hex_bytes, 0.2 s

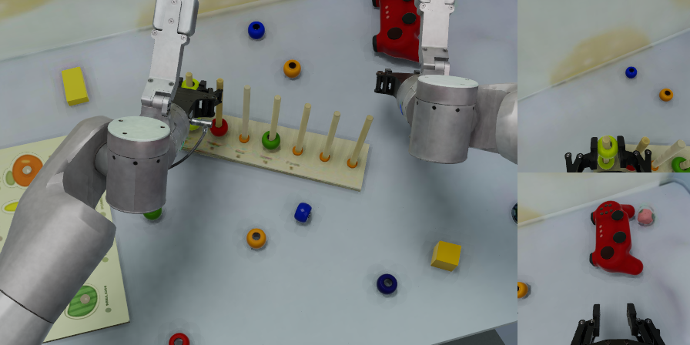R 202 767 488, 6 74 67, 100 0 -8, 33. L -93 742 456, 10 65 75, 99 3 -16, 24. Camera 842, 0 91 41, 100 0 0

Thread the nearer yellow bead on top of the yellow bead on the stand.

80080080080080080089E7CC7FE818800800800BD8
